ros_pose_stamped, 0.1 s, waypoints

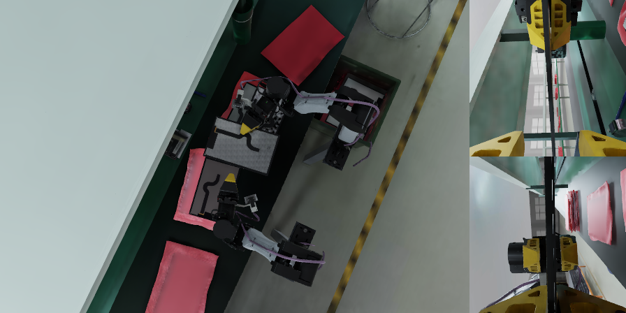R 357 -74 203, 25 97 -1, -5 0 -100, 3. L 331 85 204, 28 -96 -1, -2 1 -100, 31. Camera 291 136 1486, 4 -9 -99, -91 -42 0
right_pose: {position: {x: 0.3568, y: -0.0743, z: 0.2033}, orientation: {x: -0.704, y: 0.106, z: -0.074, w: 0.698}}
right_gripper: {position: 0.0034}
left_pose: {position: {x: 0.3306, y: 0.0849, z: 0.2045}, orientation: {x: -0.106, y: 0.703, z: -0.697, w: 0.094}}
left_gripper: {position: 0.0311}

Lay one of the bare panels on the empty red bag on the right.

right_pose: {position: {x: 0.3429, y: -0.1725, z: 0.2139}, orientation: {x: -0.719, y: 0.228, z: -0.236, w: 0.613}}
right_gripper: {position: 0.0000}
left_pose: {position: {x: 0.3179, y: 0.1017, z: 0.2079}, orientation: {x: -0.089, y: 0.704, z: -0.700, w: 0.079}}
left_gripper: {position: 0.0316}
